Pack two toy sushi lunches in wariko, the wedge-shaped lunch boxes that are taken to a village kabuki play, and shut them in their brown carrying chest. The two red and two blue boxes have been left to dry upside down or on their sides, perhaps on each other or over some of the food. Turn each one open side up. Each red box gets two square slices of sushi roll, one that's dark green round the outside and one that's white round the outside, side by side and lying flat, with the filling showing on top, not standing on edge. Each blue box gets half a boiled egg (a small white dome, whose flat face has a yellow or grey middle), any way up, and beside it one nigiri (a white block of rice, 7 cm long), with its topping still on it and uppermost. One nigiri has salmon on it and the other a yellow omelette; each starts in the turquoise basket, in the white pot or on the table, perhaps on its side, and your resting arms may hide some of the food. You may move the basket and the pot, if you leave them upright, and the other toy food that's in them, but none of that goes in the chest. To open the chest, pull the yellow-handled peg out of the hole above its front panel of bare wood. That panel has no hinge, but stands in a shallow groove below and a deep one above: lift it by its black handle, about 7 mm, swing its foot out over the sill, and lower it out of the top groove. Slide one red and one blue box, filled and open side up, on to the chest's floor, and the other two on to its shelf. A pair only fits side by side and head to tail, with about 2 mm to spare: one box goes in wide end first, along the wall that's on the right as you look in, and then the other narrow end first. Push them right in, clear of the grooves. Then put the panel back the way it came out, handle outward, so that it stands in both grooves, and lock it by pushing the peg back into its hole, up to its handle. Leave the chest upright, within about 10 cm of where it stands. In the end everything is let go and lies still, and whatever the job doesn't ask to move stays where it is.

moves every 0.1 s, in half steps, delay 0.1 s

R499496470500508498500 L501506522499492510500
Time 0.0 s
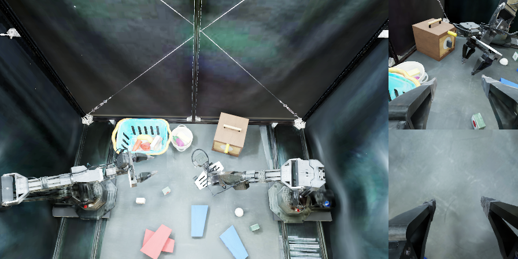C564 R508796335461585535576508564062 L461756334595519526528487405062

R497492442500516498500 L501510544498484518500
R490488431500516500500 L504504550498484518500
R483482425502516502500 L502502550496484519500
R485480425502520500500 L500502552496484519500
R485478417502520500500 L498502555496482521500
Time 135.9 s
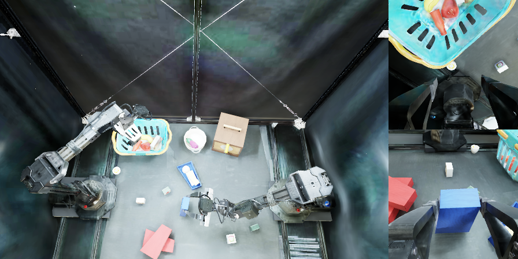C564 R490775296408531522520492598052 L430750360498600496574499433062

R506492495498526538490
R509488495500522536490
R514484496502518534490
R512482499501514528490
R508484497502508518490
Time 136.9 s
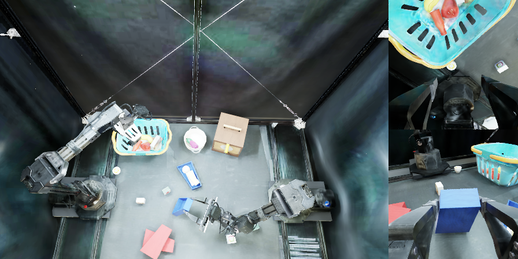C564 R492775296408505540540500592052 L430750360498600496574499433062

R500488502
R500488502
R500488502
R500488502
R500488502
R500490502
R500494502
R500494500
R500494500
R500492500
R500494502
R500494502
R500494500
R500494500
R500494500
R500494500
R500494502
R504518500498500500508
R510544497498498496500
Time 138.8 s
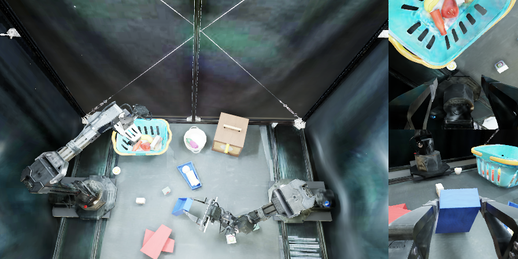C564 R492774296408504540540501592052 L430750360498600496574499433062

R531556486497498488500
R550558480496498478500
R561556471493498475500
R563556469491498473500
R561566471491498471500
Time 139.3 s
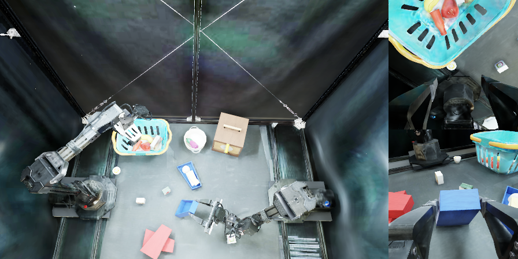C564 R499781293409512539540503592053 L430750360498600496574499433062

R560574475492498469508
R553576484493500471500
R545572489493500475500
R533556492496500480500
R528556497498500482500
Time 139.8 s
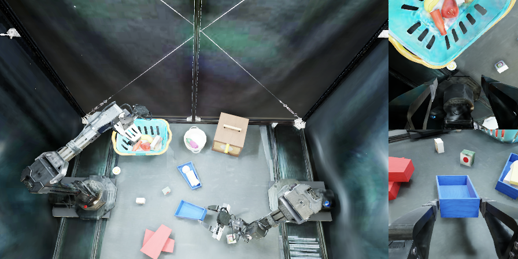C564 R508793288412530537539503592053 L430750360498600496574499433062

R524554497498500482500
R522552499498500482500
R520544500498500486500
R518542500501500488500
R516540500501500488500
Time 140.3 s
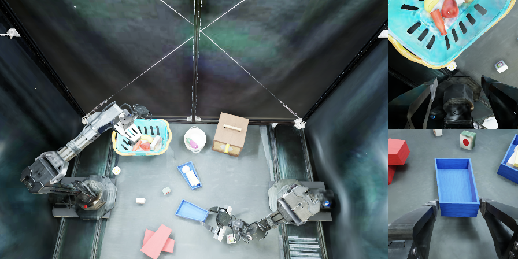C564 R511799287415538536540504592053 L430750360498600496574499433062

R516538500501498488500
R514536500499498488500
R514536500501500488500
R514534502501500490500
R513528505501500492500
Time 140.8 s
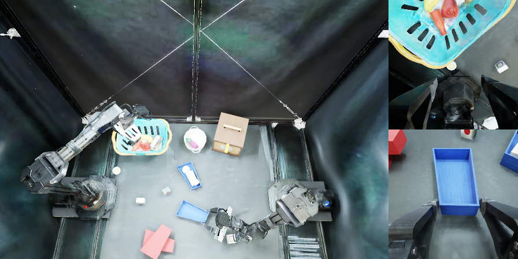C564 R512804286416542535540503592053 L430750360498600496574499433062

R510522503501500494500
R508518503503500494500
R509518505503500494500
R508518503504500496514
R508518503504500496510
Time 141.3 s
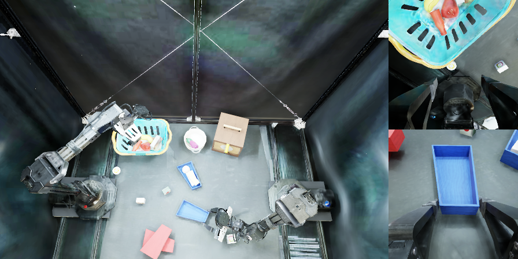C564 R512805286417543535540503592054 L430750360498600496574499433062

R508516503504500496506
R508516501
R508516501
R508516501
R508514501
R508514501
R506512501
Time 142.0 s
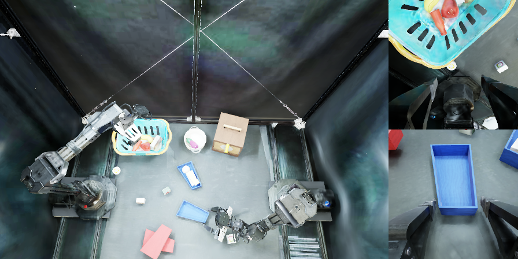C564 R513805286417544535540503592061 L430750360498600496574499433062

R506512501
R506512501
R506510501
R506510501
R506510501
R506510501
R506510501
R506508501
R504506502
R502504502
R502504500
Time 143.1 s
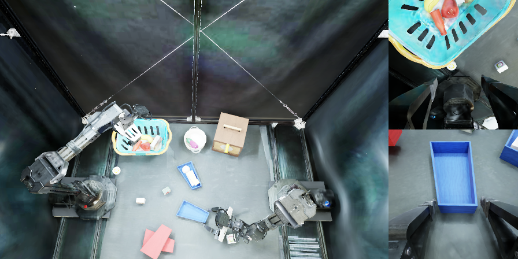C564 R513806286418544535540502592061 L430750360498600496574499433062

R502504500
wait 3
R521478492 L504530520502504500491
R541454485 L509562541502506500491
R538420482 L513600563502508500494
R526404483 L515620575502508498500
R474422485474494499500 L514614569502506498500
R429444478451486496500 L513600561502506498500
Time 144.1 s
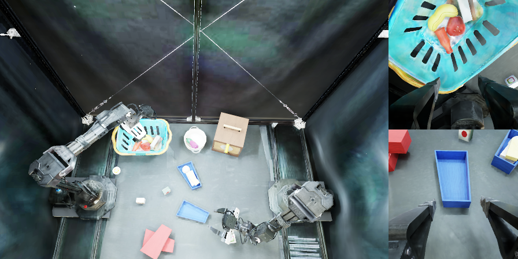C564 R519795283417545534538502592061 L433766370500600498571499429053

R399450493445480494500 L508560535
R392440506447478494500 L502530514
R408430527455476493500 L498510502
R426424543463476490500 L498506498
R454420572472478487500 L498504498
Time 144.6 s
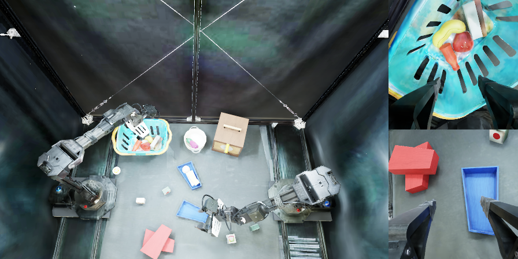C564 R502786283419559502526533591061 L435776377501600499569499428053

R472420590480480484500 L498504498
R503424614489486477500 L498504498
R527430630497490472500 L498504498
R552440637503496470500 L498504498
R566444637502500468500 L498504498
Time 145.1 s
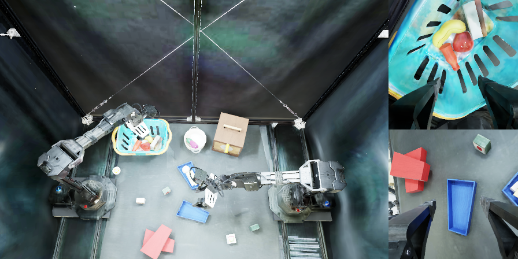C564 R502775304433573484523540588061 L435776376501600499569499428053

R581448632504506467500
R591450626504510467500
R598450618504516467500
R605450613504520465500
R613448604506522465500
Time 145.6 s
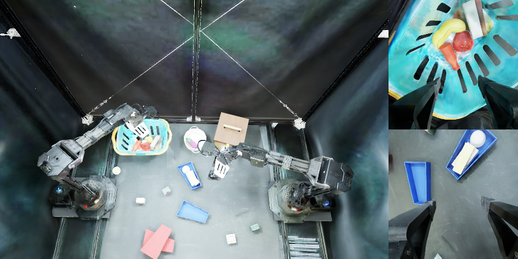C564 R522769330456589489539530587061 L434776376501600499569499428053

R620448597504524465500
R627444586504526465500
R632442580502530466500
R634438567502532466500
R638438559502534466500
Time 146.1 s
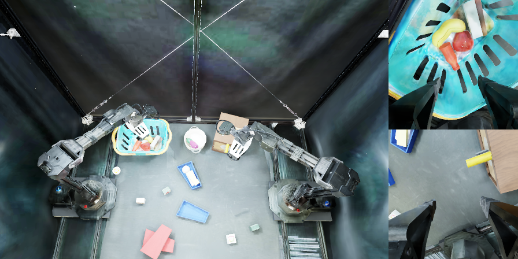C564 R549761349483598496561514578061 L434776376500600499569499428053

R622442544501532470500
R606446532499530474500
R565462519500520484500
R529474511502510496500
R507484505
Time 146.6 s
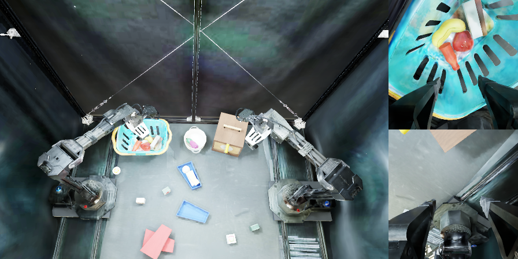C564 R571753356503600496576500565061 L434776376500600498569499428053

R500486504
R501486506
R500486504
R501486506
R501486506
R501486506
R501486506
R501486506
R500490504
R498494502
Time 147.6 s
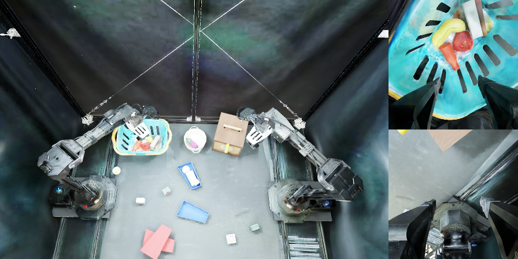C564 R572752357502600496577500564061 L434776376500600498569499428053

hold
hold
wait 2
L515512504507494491491
L529524509514490480491
L546538511521486469495
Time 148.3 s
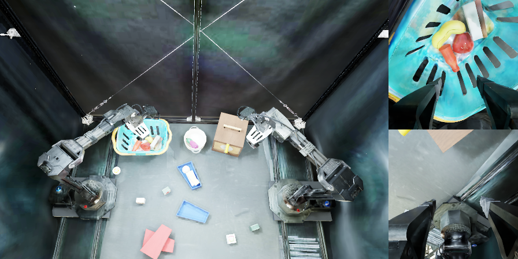C564 R571751357502600497577501564061 L435778377503600500570498429047

L556540512526484463500
L558540512528482463500
L557538510526484463500
L551530508523486469500
L543524507519488472500
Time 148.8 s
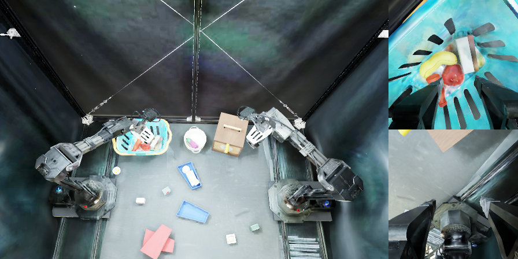C564 R572751357502600497577501564061 L445788379525595519578492438044

L527510505512494483500
L514502500507498491500
L506498497
L506496497
L506496497
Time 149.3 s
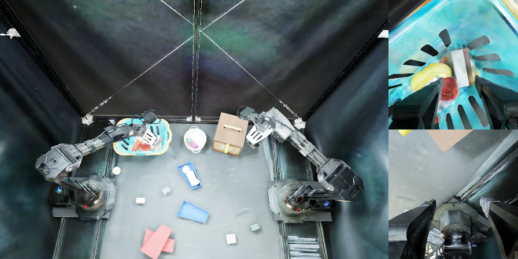C564 R572751357502600497577501564061 L449791380532591526580489440044

L506496499
L504496498
L506496499
L506496499
L506496499
L506496499
L506496499
L504496500
L502496500
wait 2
L511516507
L518534514500502500500
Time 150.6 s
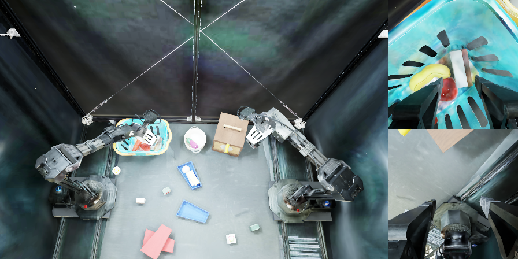C564 R571751357502600497577501564061 L450791380533590527579489440044

L517536510
L517532512
L517530512
L513522509
L511522509
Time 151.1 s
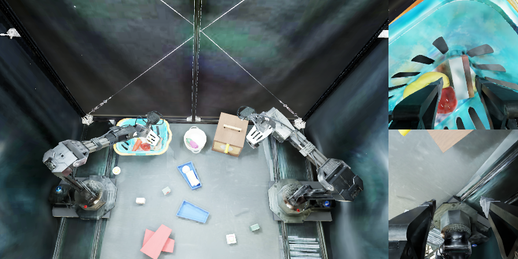C564 R571751357502600497577501564061 L452797382533591527579489440044

L513520509
L511522509
L509514507
L509514505
L509516505
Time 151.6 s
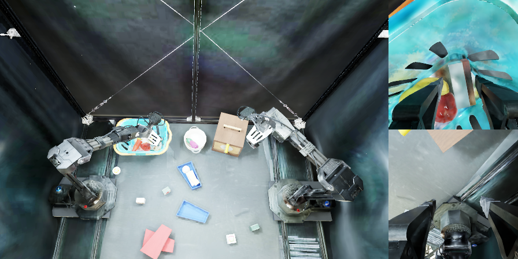C564 R571751357502600497577501564061 L453801383533591527579489440044

L509516507
L511518507
L509512505
L506508503
L504504504
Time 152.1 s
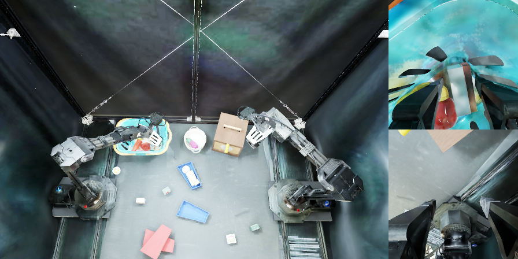C564 R571751357502600497577501564061 L454803384533591527579489440044

L504504504
L504504502
L504504502
L504504502
L502504502
L504502502
L502504502
L504504502
L504504502
L504502502
L504510502
L506514503
L506512503
L506506501
L506504503
L506502503
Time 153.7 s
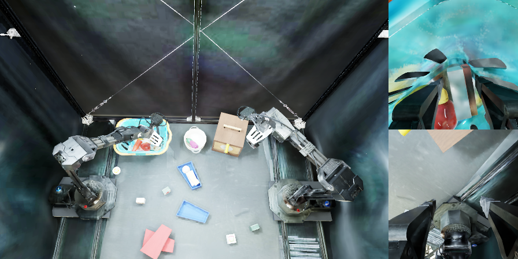C564 R571751357502600497577501564061 L455805385533591527579489440044

L502500502
L500494500
L500494500
L502496502
L502494504
L502494502
L502494502
L502494502
L502494502
L504494504
L502494502
L502494502
L504494504
L502494502
L502494504
L504494504
L502494502
L502494504500502500492
L504494504502502498492
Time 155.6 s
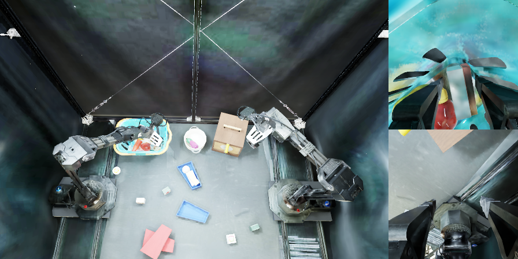C564 R571751357502600497577501564061 L455805384533591526579489440043

L502494504502502498484
L502494504502500498484
L500494504500500500484
L500494504500500500492
L498496504502500500492
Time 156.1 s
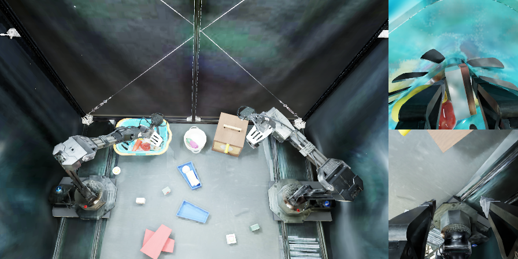C564 R571751357502600497577501564061 L455805384533591526579488439035

L501466506502500500492
L500438504
L502414504
L503406506
L504404504
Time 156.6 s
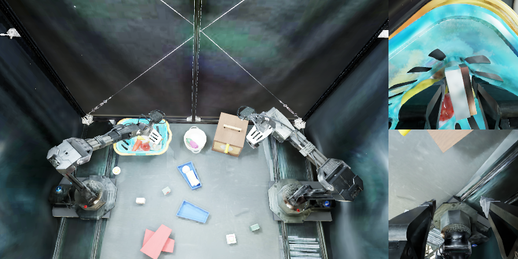C564 R571751357502600497577501564061 L455796384533591526579489439035

L504404504
L502404504
L502406504
L502408482494492487490
L499410458487484473490
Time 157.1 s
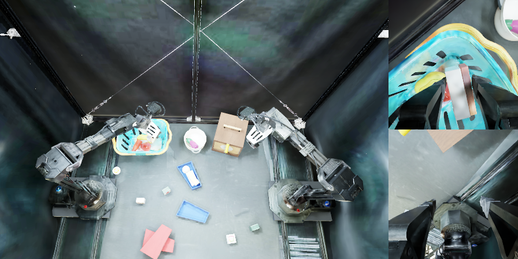C564 R571751357502600497577501564061 L455777384533591525579488440035

L497424436477476456490
L493440422470470449490
L491452423465464444490
L495454422465464444490
L510464430465462444490
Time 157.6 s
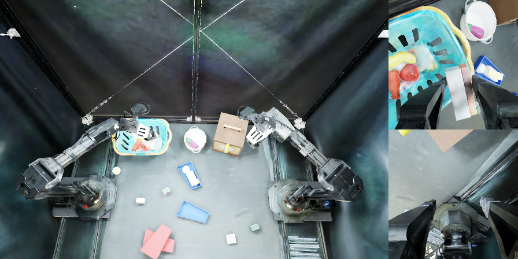C564 R571751357502600497577501564061 L454762369558579519578452461035

L527476433465462444490
L555506435464462450490
L579528433463462456490
L581560430465466472490
L571578436468466486490
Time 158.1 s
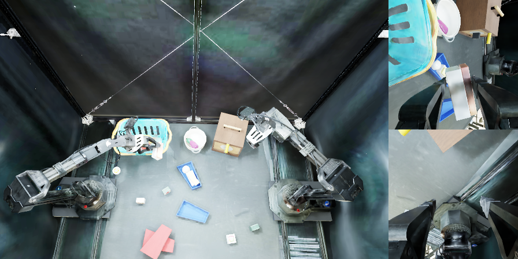C564 R571751357502600497577501564061 L464760354579557522559419498035

L547596438473464497490
L527606439478464504490
L500606444487466512490
L488578465493476513490
L474584467494470515490
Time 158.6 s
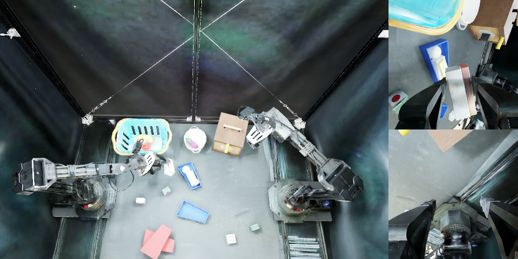C564 R571751357502600497577501564061 L472777340575558532552419526035

L452592467500466518490
L435598459508466521490
L414582474521466522490
L402568487529466523490
L403544501535472520490
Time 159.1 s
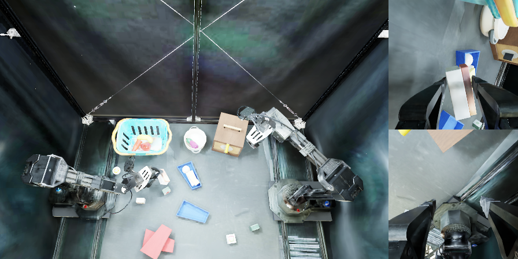C564 R571751357502600497577501564061 L460792333558563552551423537035

L411526510534478516490
L441516513523486511490
L467512510513494509490
L485512508505498507490
L487512506503500508490
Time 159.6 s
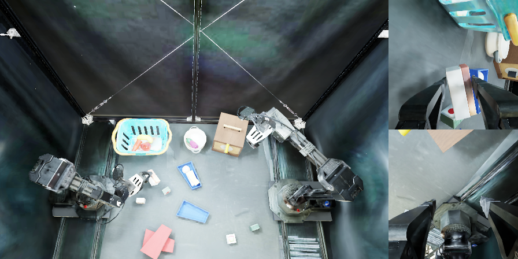C564 R571751357502600497577501564061 L449795334546556568551420531035

L489512505503500508490
L488512503503502508490
L491512505503502508490
L491510505503502508490
L490510503505502507490
L490510503505502506490
L491510505503502506490
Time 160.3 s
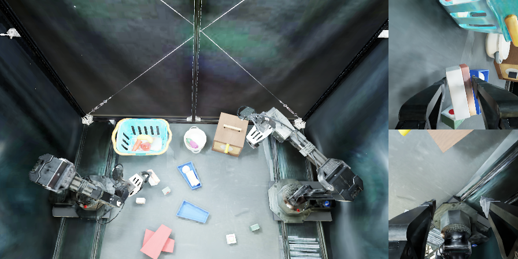C564 R571751357502600497577501564061 L448795334546556568551420531034

L492510503503502508490
L492510503503502508490
L492510503503502506490
L493508505503500506490
L493508505503502506490
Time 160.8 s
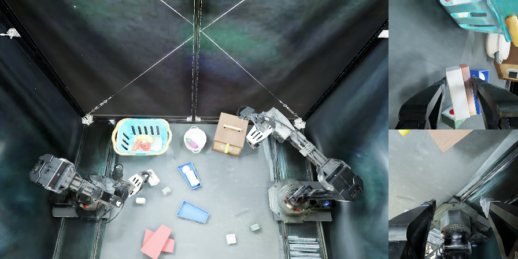C564 R571751357502600497577501564061 L448796334546557568552420531034

L493508505503502506490
L492508503503502506490
L493510505503500506490
L493510505503500506490
L490516503509500509490
L488522503515500512490
L488526503522500516490
L490528503522500516490
L492524501520500514490
L490520503517500512490
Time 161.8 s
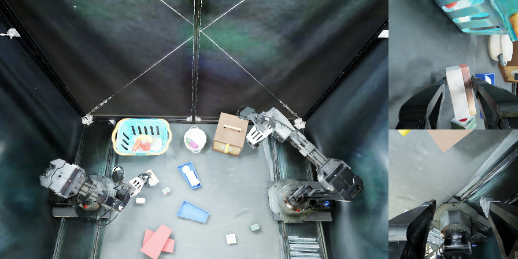C564 R571751357502600497577501564061 L447799334542552575556421523034

L490520503515500512490
L489520505515500512490
L490518503513500511490
L490514503509500507490
L494508503505500506490
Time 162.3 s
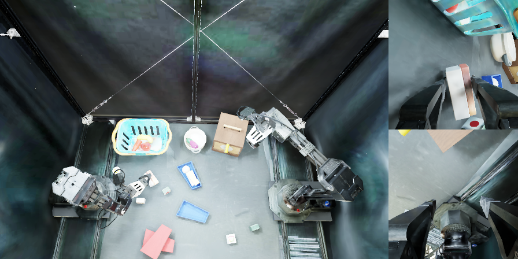C564 R571751357502600497577501564061 L446802334539547579560422517034

L494504505502500504490
L496500502500500502490
hold
L496502502
L494504505
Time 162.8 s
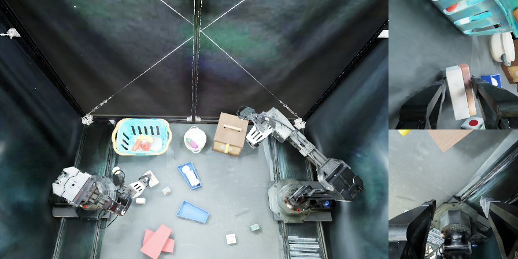C564 R571751357502600497577501564061 L446802334539547579559421517034

L494504505
L494504505502500504514
L496504502502500504506
L496504502
L494506505
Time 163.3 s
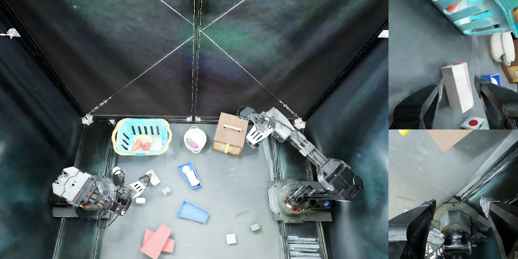C564 R571751357502600497577501564061 L446802334539547579559421517042

L493504505
L494504505
L493504505503502506500
L493504505
L493504505
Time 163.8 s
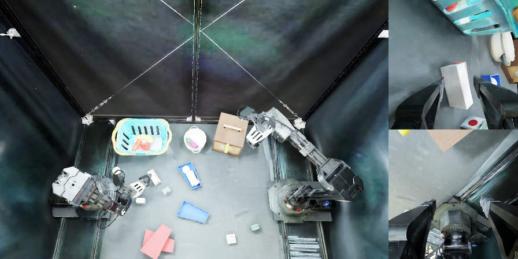C564 R571751357502600497577501564061 L446801334540547579559421517040

L493506505503500506500
L493506505503500506500
L493506505503500506500
L493506505503500506500
L493506505503500506500
L493506505503500506500
L493506505503500506500
L494506505503502506500
L494506505503502506500
L493506505503502506500
L493506505503500506500
L493506505
L487500495
L484494486
